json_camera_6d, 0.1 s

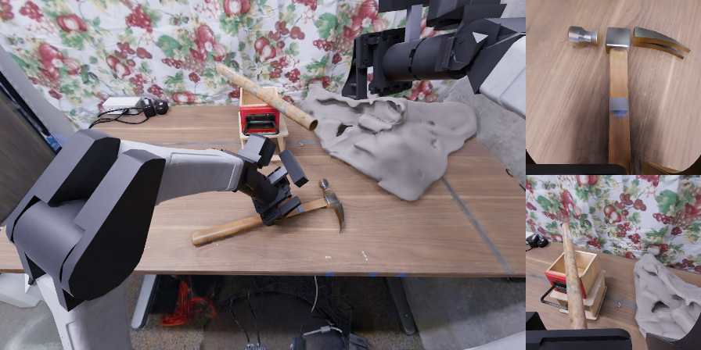R 200 -175 485, -31 -33 89, 94 -27 23, 64. L 32 102 628, 58 39 72, 31 71 -63, 63. Camera 545, -1 -69 -73
{"right": {"position": [0.200, -0.175, 0.485], "rotation": [-0.160, -0.905, -0.394, 0.937, -0.265, 0.229], "gripper": 0.064}, "left": {"position": [0.032, 0.102, 0.628], "rotation": [0.752, -0.592, -0.291, 0.311, 0.707, -0.635], "gripper": 0.063}}

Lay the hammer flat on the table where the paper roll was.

{"right": {"position": [0.200, -0.175, 0.485], "rotation": [-0.159, -0.905, -0.393, 0.937, -0.264, 0.229], "gripper": 0.063}, "left": {"position": [0.026, 0.097, 0.611], "rotation": [0.768, -0.587, -0.254, 0.310, 0.690, -0.654], "gripper": 0.063}}
